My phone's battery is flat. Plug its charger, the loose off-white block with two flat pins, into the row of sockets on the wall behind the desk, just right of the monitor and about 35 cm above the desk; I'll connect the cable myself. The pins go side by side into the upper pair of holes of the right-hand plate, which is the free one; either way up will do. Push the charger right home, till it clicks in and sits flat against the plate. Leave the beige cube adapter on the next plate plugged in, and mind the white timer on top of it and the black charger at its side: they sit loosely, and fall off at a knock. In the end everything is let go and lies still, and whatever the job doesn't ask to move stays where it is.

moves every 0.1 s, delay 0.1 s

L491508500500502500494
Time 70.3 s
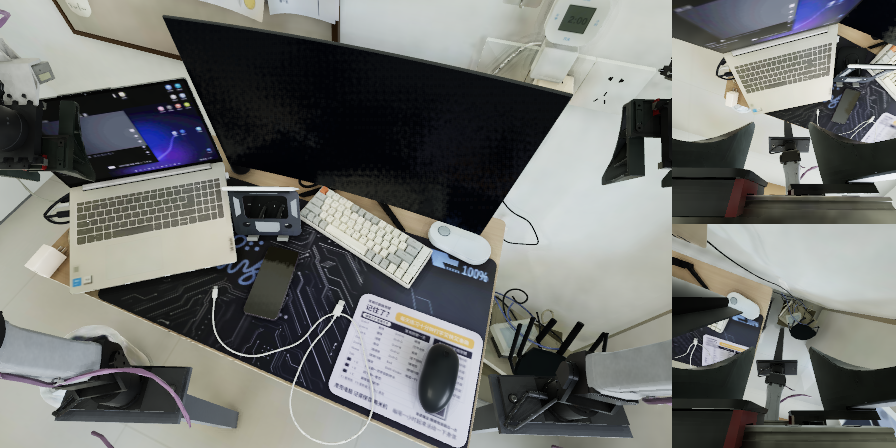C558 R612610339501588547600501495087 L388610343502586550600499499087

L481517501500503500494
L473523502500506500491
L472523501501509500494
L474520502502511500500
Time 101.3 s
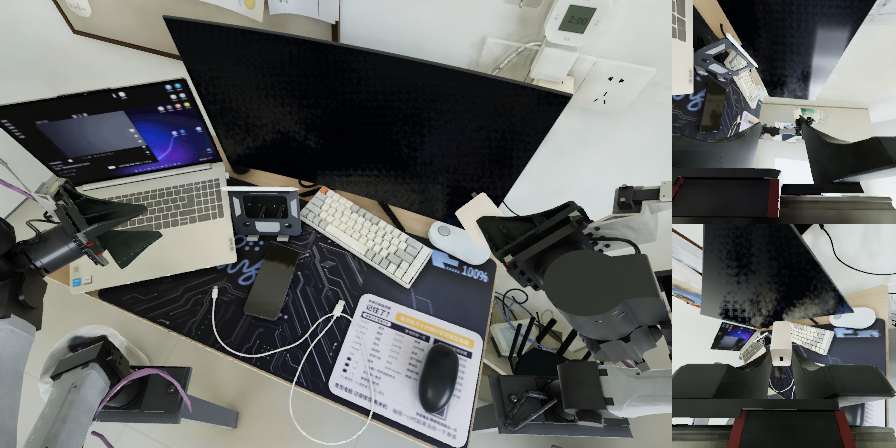C558 R552607317486529595569571489029 L423619327571510570510401505067

R533500501503500490490
R533503502503501488490
R537506503503502485490
R544508504502502482490
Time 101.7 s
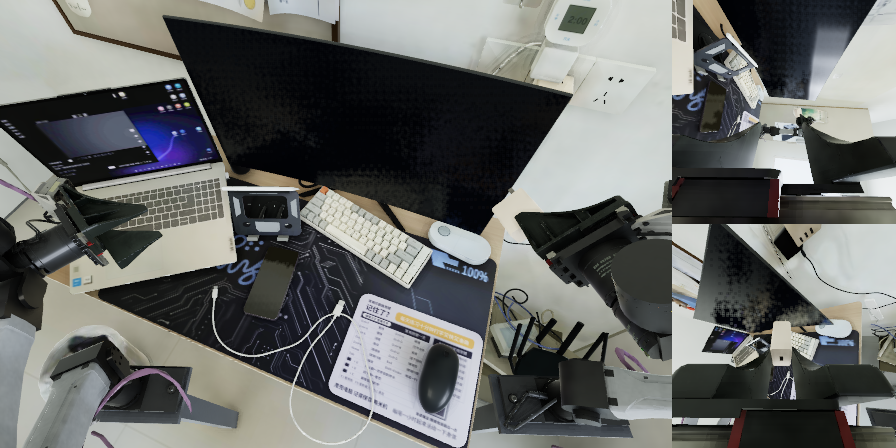C558 R565605318490528595573567488029 L423619327571510570510401505067

R532506502502501486490
R531505504502502482490
R532507509503503478490
R529505508503503481490
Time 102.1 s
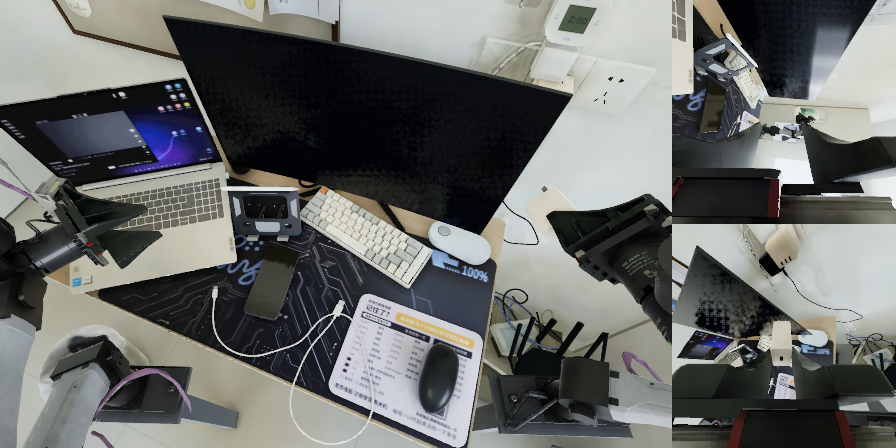C558 R577606320499527596580557485029 L423619327571510570510401505067

R526503512502503478490
R521502518502504476490
R521500527503505473490
R518500533501505470490
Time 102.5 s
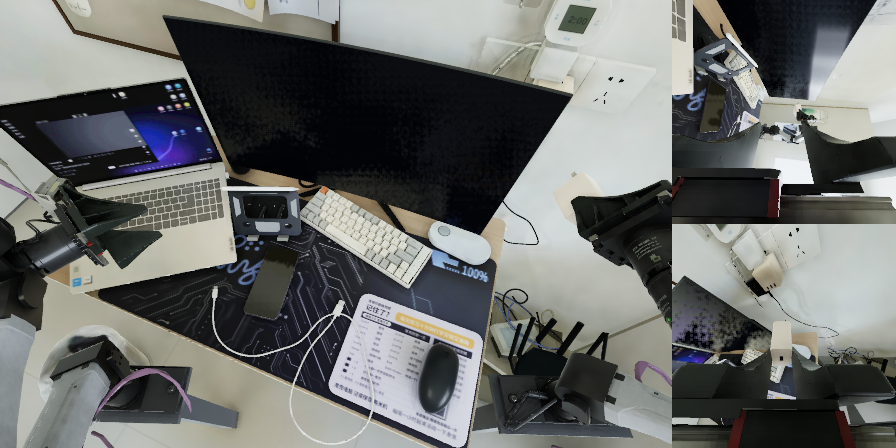C558 R587603325513521597586546479029 L423619327571510570510401505067

R510504525499502474490
R508505526497501476490
R510500530499502479490
R513496533501504480490
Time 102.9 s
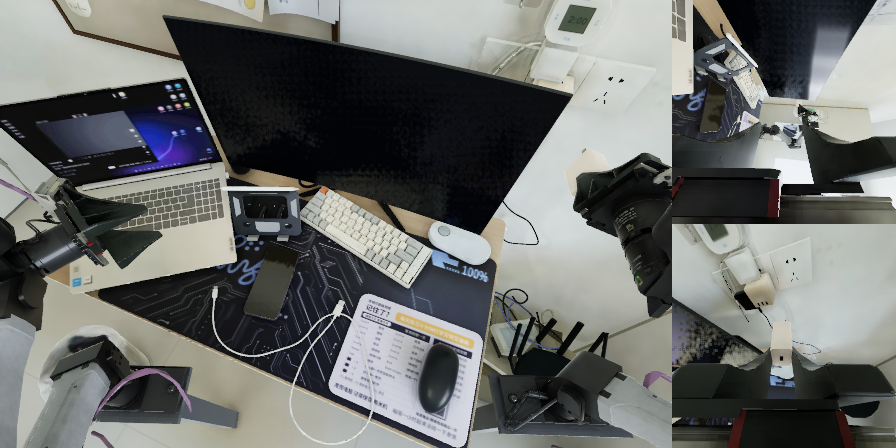C558 R592601335524515596592528472029 L423619327571510570510401505067

R513500534500503480490
R514501533499502481490
R514499531499502483490
R510500524499501486490
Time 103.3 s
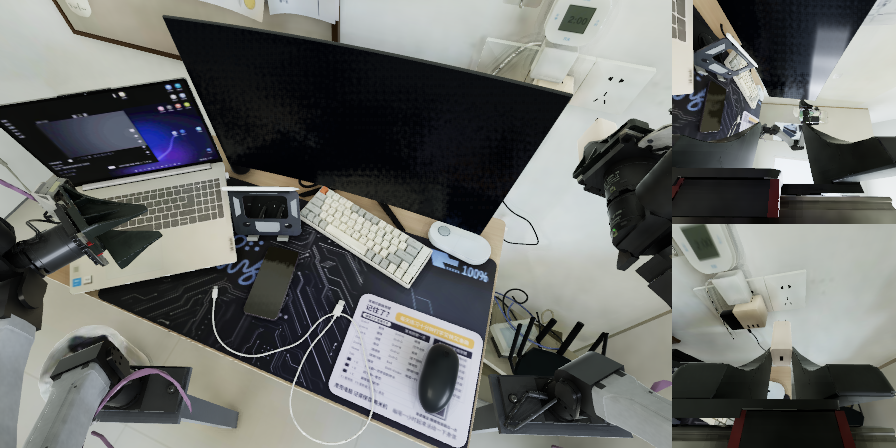C558 R598599348534509594593514465029 L423619327571510570510401505067

R507499520499500488490
R507496515501499491490
R506496514501499493490
R504495511501499495490
